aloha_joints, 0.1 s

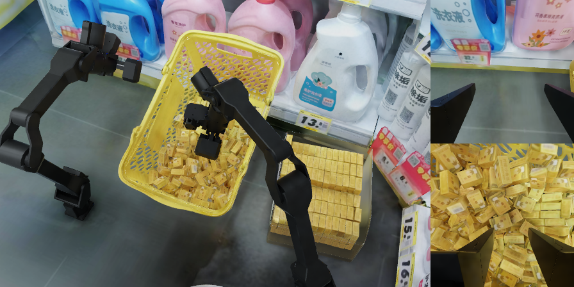R joints 56 120 125 -77 1 -43, 264 34 197, 20 26 -95, 97 12 23, 42. L joints 1 70 73 -44 0 0, 352 357 277, 76 1 -65, 2 -100 0, 86. Camera -406 -253 1064, 58 24 -78, 38 -92 0
[0.020, 1.216, 1.276, -0.764, 0.003, 0.003, 1.00, 0.974, 2.087, 2.184, -1.336, 0.012, -0.749, 0.48]

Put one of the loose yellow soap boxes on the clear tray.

[0.020, 1.216, 1.276, -0.764, 0.003, 0.003, 1.00, 0.926, 2.171, 2.232, -1.333, -0.202, -0.936, 0.48]
